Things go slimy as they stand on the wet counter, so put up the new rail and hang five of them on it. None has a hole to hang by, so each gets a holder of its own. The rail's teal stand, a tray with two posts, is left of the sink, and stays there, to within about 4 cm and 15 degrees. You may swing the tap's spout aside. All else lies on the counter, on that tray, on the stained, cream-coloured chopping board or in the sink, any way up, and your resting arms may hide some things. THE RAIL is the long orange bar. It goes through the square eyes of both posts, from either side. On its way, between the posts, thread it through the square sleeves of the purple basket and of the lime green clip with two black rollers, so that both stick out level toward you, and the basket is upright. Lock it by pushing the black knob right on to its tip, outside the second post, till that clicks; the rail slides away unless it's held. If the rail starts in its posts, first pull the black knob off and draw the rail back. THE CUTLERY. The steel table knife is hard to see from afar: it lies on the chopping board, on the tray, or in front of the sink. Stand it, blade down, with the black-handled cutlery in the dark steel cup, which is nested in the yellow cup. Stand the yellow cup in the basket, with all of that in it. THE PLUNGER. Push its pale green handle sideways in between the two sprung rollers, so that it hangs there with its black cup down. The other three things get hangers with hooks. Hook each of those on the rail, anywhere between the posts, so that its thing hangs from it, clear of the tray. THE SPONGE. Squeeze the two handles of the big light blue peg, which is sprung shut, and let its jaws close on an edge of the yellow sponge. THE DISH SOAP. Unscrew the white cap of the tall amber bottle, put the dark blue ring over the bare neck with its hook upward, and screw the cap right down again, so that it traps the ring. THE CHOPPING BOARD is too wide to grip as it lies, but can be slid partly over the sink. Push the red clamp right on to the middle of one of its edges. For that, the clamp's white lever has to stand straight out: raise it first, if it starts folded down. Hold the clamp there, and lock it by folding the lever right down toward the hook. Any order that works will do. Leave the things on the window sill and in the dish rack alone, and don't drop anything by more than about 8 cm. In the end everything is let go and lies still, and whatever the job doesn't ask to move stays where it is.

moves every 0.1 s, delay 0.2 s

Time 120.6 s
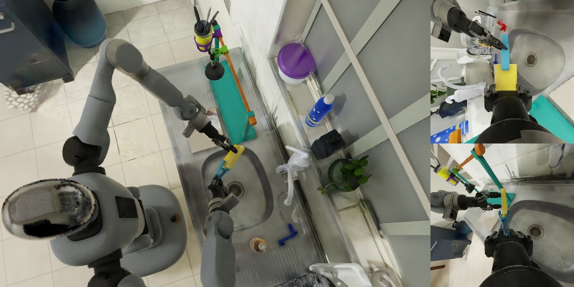C573 R500834311500571571569551449023e497730182 L520831333570548448465587534072e418719391

R500500500500500500521
R500500499500500500508
hold
R500488487 L492495510489492502490
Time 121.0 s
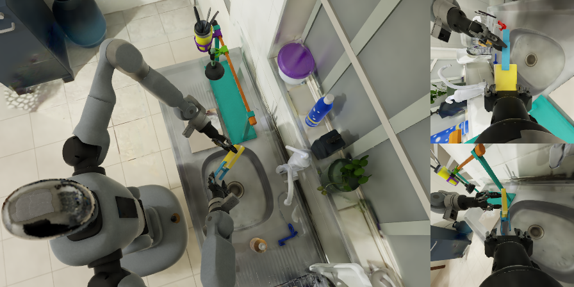C573 R500833311500571571569551449065e497730181 L520831333570548448465587534072e417719391

R500475475 L484489521478485503490
R497465470499500499500 L479490530475481503490
R492463468498500498500 L480487531476480502490
R482459467496498496500 L481487532476480501490
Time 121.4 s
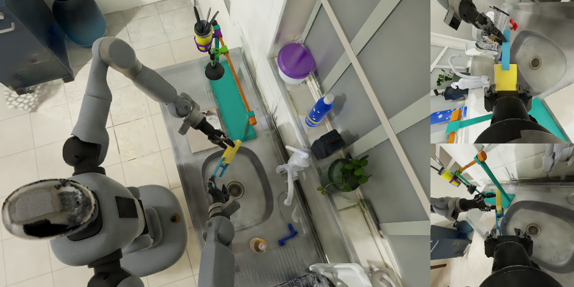C573 R500827304500571570569551449066e492727174 L517828339577540450459591510072e408723396

R474455467494498495500 L483487533476479500490
R484455462494497494500 L486489536477479498490e446530508
R497458456494496494500 L487489535477480497490e453530504
R517463453495497493500 L490492539476480496490
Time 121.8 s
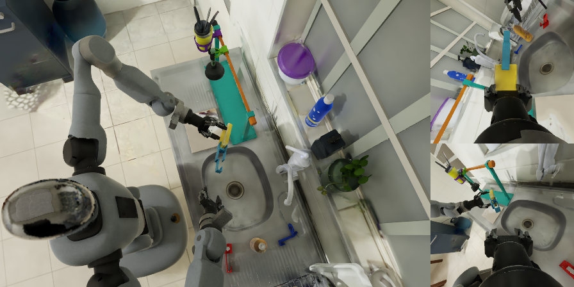C573 R492810290502576565573543447066e478718159 L510822354590525464462586466072e387732401

R527466454496497493500e449463485 L493493538477481494490
R540470459498498492500e450444503 L497499541477481493490
R552474456497499489500 L500500542476482492490
R557480463501501485500 L504502546475483490490
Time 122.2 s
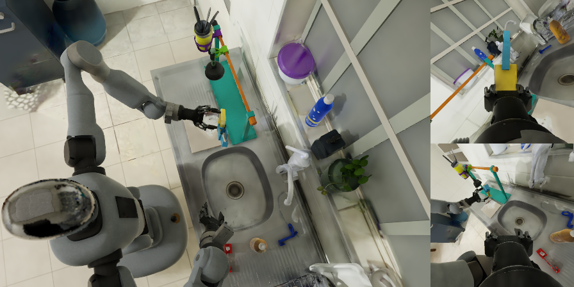C573 R497796272504580560580533450066e461712147 L507819371599509486483570430072e371747402

R559484470505502481500e480509483 L508502546475484489490
R544500476509505477500e476525473 L512507547474485489490
R534517476510509472500 L515510546474487489490
R506517490507505486500 L519515547474487489490
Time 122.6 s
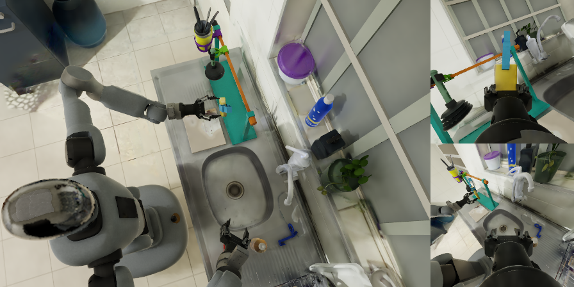C573 R521789258525575561586512450066e449708143 L509820389599495509511539408072e355779393

R492506502503501499500e495501498 L521517548475488488490e519563468
R500497502e498487505 L513511528486493493490e513538479
L503504511497497498490
L501498501
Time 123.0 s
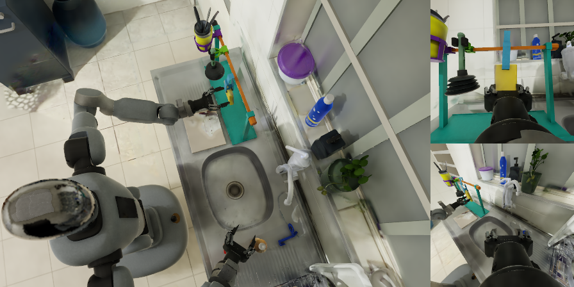C573 R526793253542564564584500445066e443718135 L516826406595486529529501404072e358802383

hold
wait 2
L503500500
L506501500499499499490
L506502500
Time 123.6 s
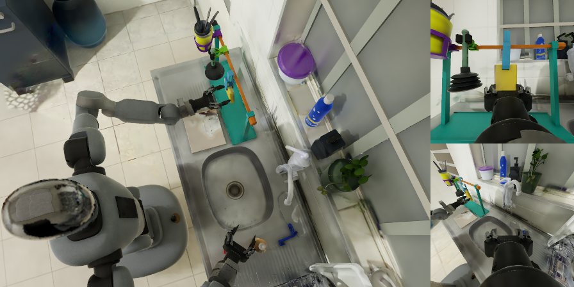C573 R526793253542564564584500445066e443717136 L517826408594486530531500405072e359805381

L506503500498499499490
L507502501
L506503500
L505503501499499499490e504512490
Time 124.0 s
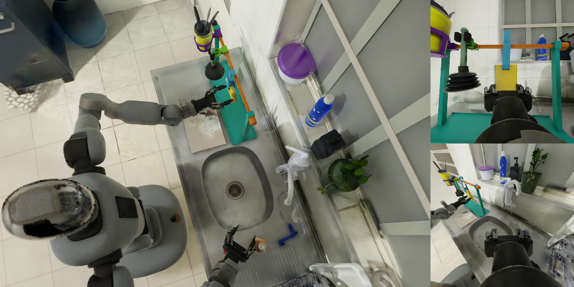C573 R526793253542564564584500445066e443717136 L520826408593484532532498405072e362808380

L506503501e505515488
L506502501
L506500503499499499490
L506502501
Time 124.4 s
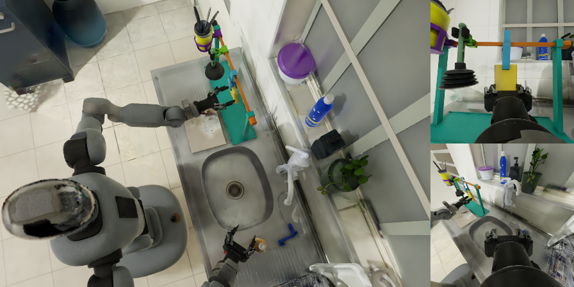C573 R526793253542564564584500445066e443717136 L522827408593484533533496406072e364812377

L505504500499499499490
L503505500
L502507500
L501507500
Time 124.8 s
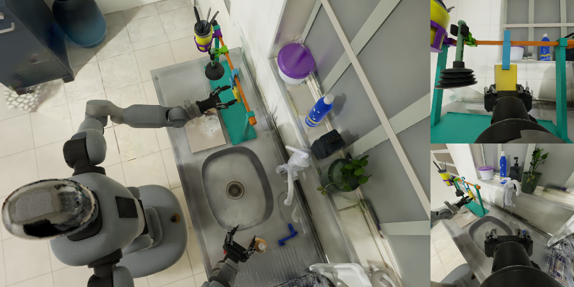C573 R526793253542564564584500445066e443717136 L524827409592483534534494406072e366814375

L500507499e501508492
L500508499e500509491
L499509501
L499508501
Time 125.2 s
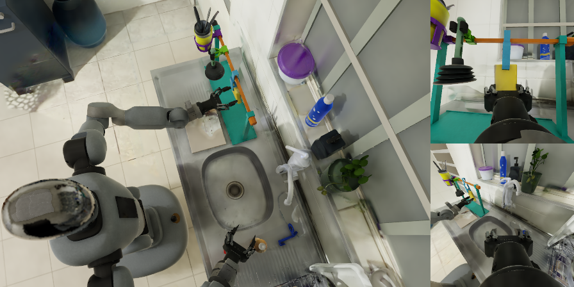C573 R526793253542564564584500445066e443717136 L525829409592482534534494406072e367816373

L500507500
L500507499
L500507499
L500508499e501507491
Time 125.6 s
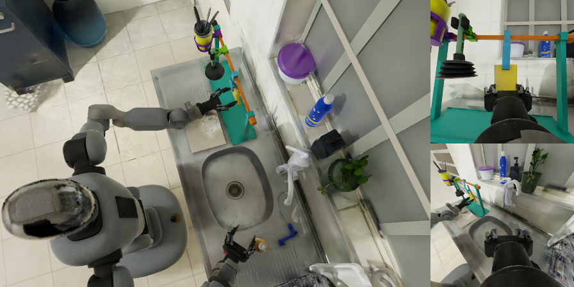C573 R526793253542564564584500445066e443717136 L524832409592483535534494406072e367818372

L500507499e501508490
L499505501
L499504502
L499504501
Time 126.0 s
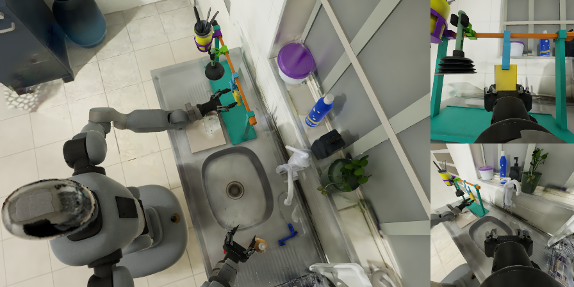C573 R526793253542564564584500445066e443717136 L525834409592482534534494406072e368820369

L499504501
L499504501
L499504500
L499503500
L500503500
L500500500
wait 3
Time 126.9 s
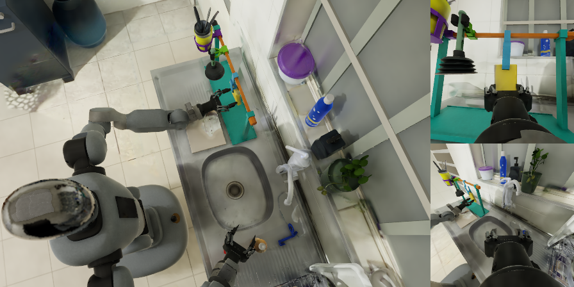C573 R526793253542564564584500445066e443717136 L525834409592482535534494406072e368820369

hold
L500500500500500500528
L500500500500500499528
L499500500500500499523
L500498498500501499507
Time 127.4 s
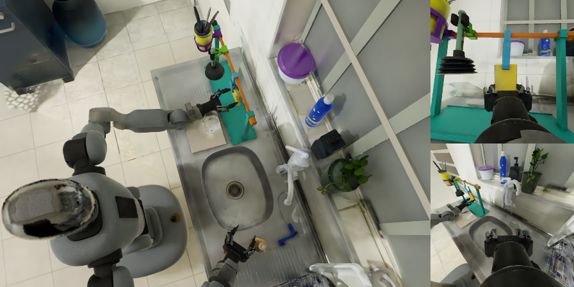C573 R526793253542564564584500445066e443717136 L524834409592483535534494406084e367820369

L484500492
L467503487e470499488
L463507479500502501480e464497485
L466504474499503501480
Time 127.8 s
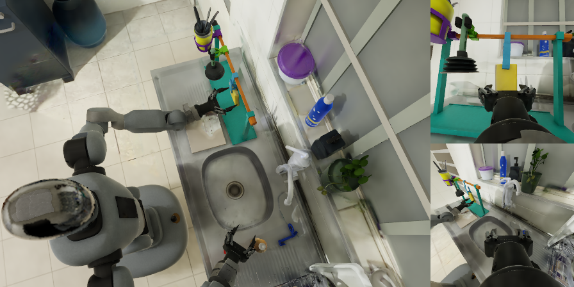C573 R526793253542564564584500445066e443717136 L520835407592482534534494406098e364819369

L486501457498510503486
L500500500500500500500
L500500500500500500500
L497502497
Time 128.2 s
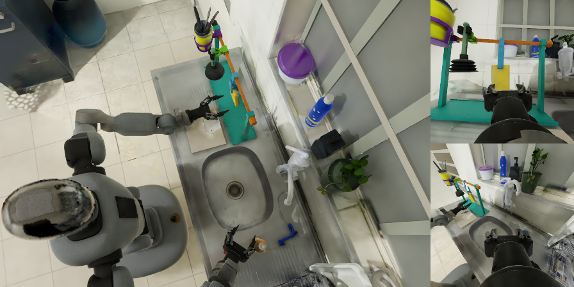C573 R526793253542564564584500445066e443717136 L513835399594484530529494405079e354817367

L495505491
hold
hold
hold
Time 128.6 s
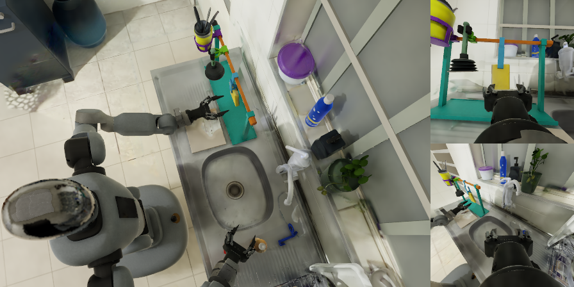C573 R526793253542564564584500445066e443717136 L512836399594485529529494404079e354817367

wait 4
L501483489500502500500
L502467478500503501500
L506469455500509501500
L508482436500514502500
L508495430501516503500
L509496430501516502500
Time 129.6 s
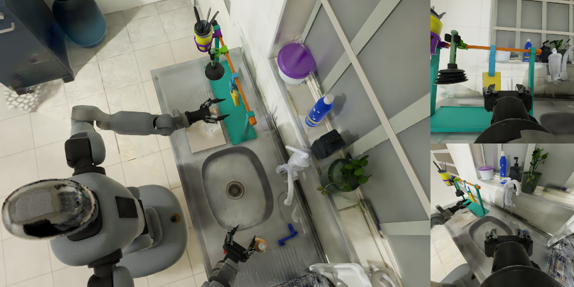C573 R526793253542564564584500445066e443717136 L513827386597487521520495402079e352813369

L509499433501515503500e505506497
L510498432501515502500e508509495
L510498433500514501500
L510500433501514502500
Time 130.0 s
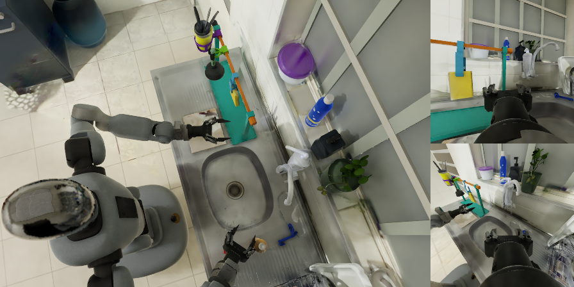C573 R526793253542564564584500445066e443717136 L517827358600491498498497400079e352813370

L511500432501514502500
L511499432500514501500
L512500433499514501500
L512502434500514501500
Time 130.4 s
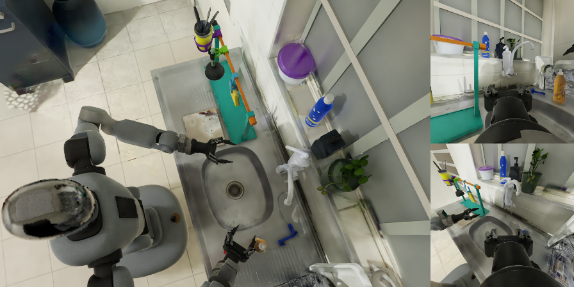C573 R526793253542564564584500445066e443717136 L521827330597494477477498403079e359817369

L513503435500513500500e527521482
L513504435500512501500e529521479
L513505435500512501500
L513505436500512500500
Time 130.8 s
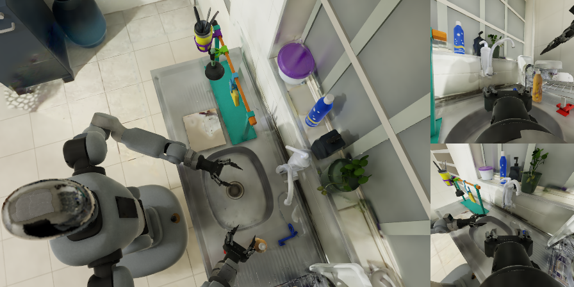C573 R526793253542564564584500445066e443717136 L525828302591495459458497409079e370824364

L514509436501511501500
L514510435501510501500
L514511435502510500500
L513514436502510501500
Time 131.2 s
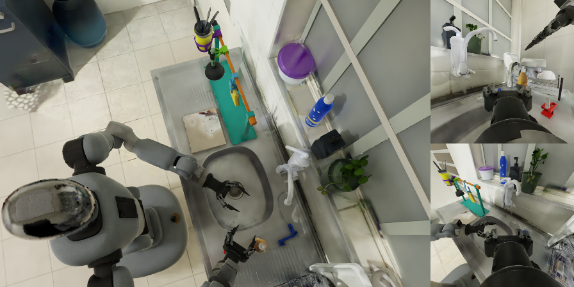C573 R526793253542564564584500445066e443717136 L530830275583496444444497417079e384831355

L514516437503509502500e536508470
L513517436503509501500e537505470
L508510463502505501500
L503506491
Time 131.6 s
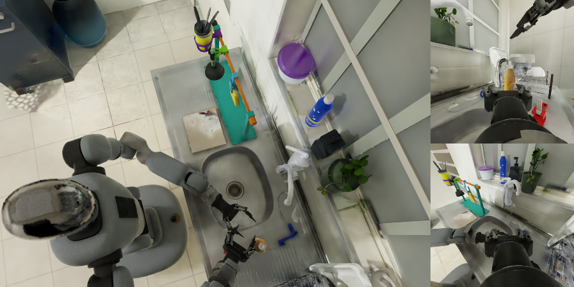C573 R526793253542564564584500445066e443717136 L535835248574499433433499426079e398835345

L502502501
hold
hold
hold
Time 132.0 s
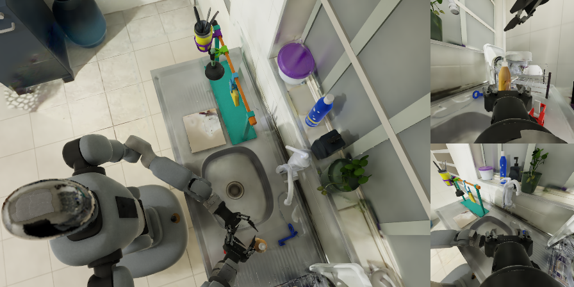C573 R526793253542564564584500445066e443717136 L536837242572500431431500428079e403835341

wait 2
L508501492
L515502486
L512501488
L510502492e515496501
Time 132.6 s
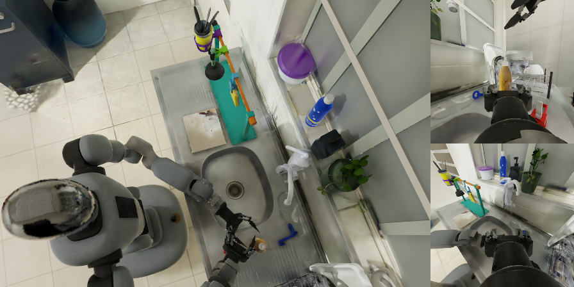C573 R526793253542564564584500445066e443717136 L539838241572500431431500428079e405835340

L510501492e516494504
L508500492
L505501495
L504500495
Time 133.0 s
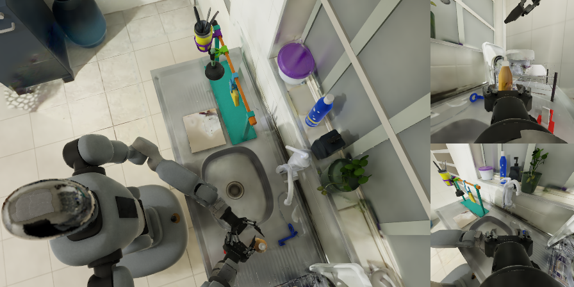C573 R526793253542564564584500445066e443717136 L543838237572500431431500428079e411834339

L505499495e512495505
L505499494e514493507
L505500496
L505502497
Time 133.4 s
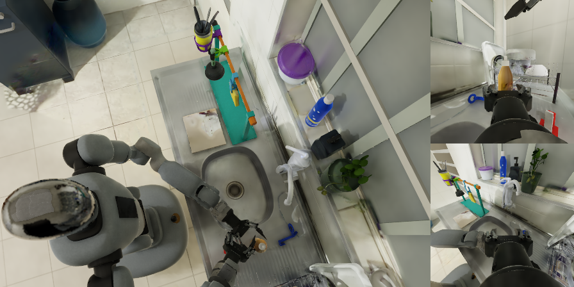C573 R526793253542564564584500445066e443717136 L545838234572500431431500428079e415832339

L504500497
L501499498499499499460e506496504
L500499499500499499460e505496506
L499501500501500500460
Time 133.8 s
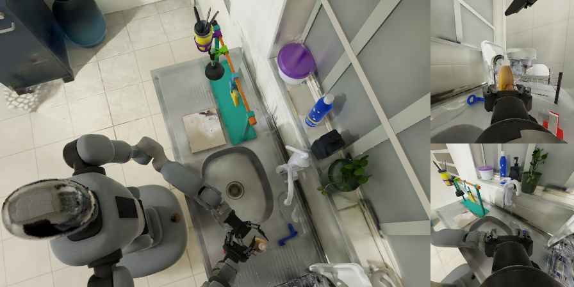C573 R526793253542564564584500445066e443717136 L547838233572500431431500428073e417831339

L500500501500500500460
L500500501500500500460
L500500501500500500460
hold
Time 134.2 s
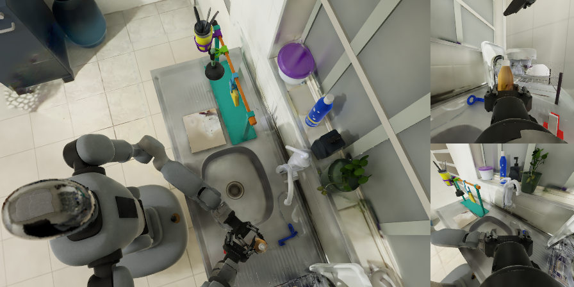C573 R526793253542564564584500445066e443717136 L547838233573500431431501427053e419831340

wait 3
R492499508495488493482 L500482502500501500490
R484498516489477485482 L499464505500502501490
R482498517488474483488 L494459526498510501490
R481499516488473483500 L489463544496518501490
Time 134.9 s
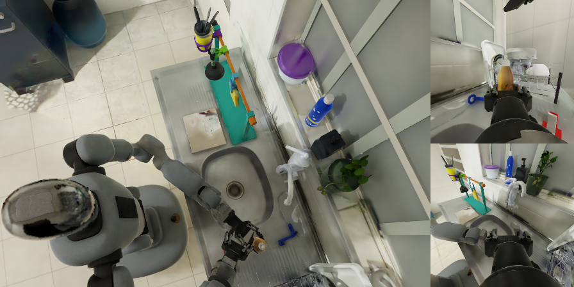C573 R524793256540564565589490456056e443715137 L546837234572503431431500428053e419829343

R483500513488473483500 L490482563501519502490
R484500512488473483500 L485488560504521501490
R485500510489474483500 L476492555507521499490
R485500510489474483500e506488511 L472496553509520497490
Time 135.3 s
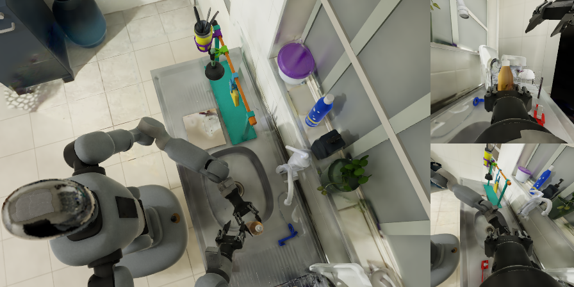C573 R516792262530568568592461499049e446707142 L539827252550505414414496449053e420820360

R485500510488473483500 L464499546508518495490
R485500511488473483500 L459501541508516493490
R486500511488474482500 L451503534508516492490
R485500511488474482500 L449500529507516491490
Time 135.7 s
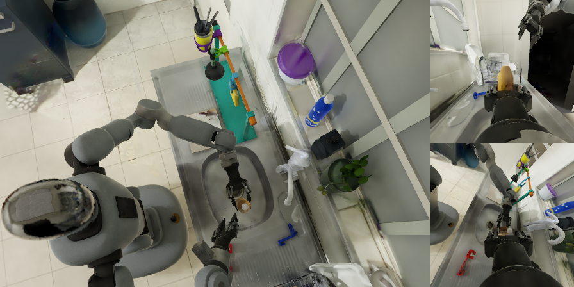C573 R509793266521573565571443541049e448701148 L525828274524515404403505476053e421808374

R484500513487474482500 L445496518509521491490e492485515
R485501513486474482500 L443493511511525492490e504481513
R484501514486474483500e506484523 L469489502506515494490
R485501514486474483500e506485523 L494494499501504498490
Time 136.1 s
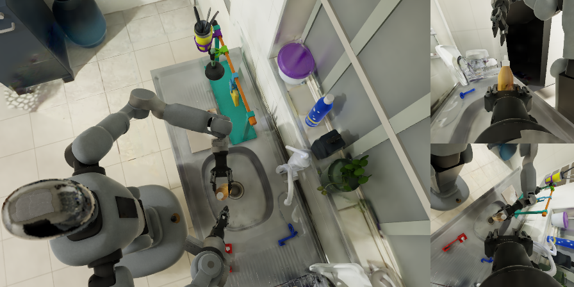C573 R504793270518580558531440573049e450693157 L502830286499528404402517506053e416802383

R485501514486474483500 L500498498
R485502514486474484500 L501496498e504489506
R485503513485473485500 L500495497e504486507
R486503513485473485500 L501497499
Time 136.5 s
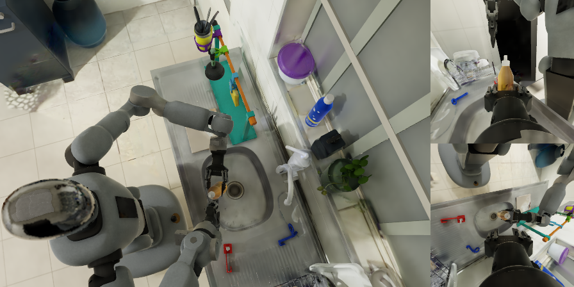C573 R498794276519586547486455588049e452685168 L497829286492531405403519515053e417798384

R488503512486472485500 L500497498
R488505511485472486500 L500498498
R488507509485472488500 Le503487507
R489507508486471489500e511498522 Le503485507
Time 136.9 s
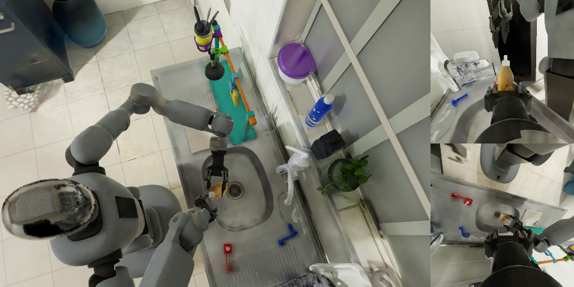C573 R493796280522591535443483580049e453679180 L497828286491531405403520515053e418796386

R494504505492484494500e509501510 L500501502
R497501504499496499500
hold
hold
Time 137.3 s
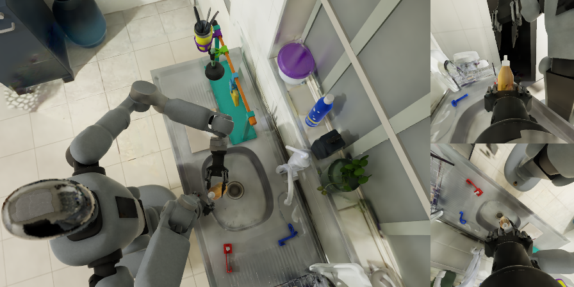C573 R490798282524593527420503560049e455678188 L497828286491531405403520515053e419793387

hold
hold
hold
hold
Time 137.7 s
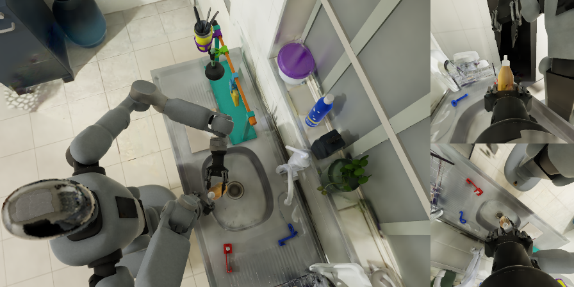C573 R490798282524593527420503560049e456678188 L497828286491531405403520515053e419793387

hold
R502509504499500501500
R504516508
R504514506
R503512504
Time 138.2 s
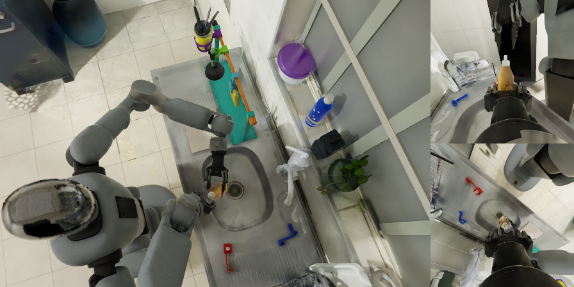C573 R490800283523593527420502560049e457678189 L497828286491531405403520515053e419792387

R504511503
R503511502
R502506501
R502505500e509506500
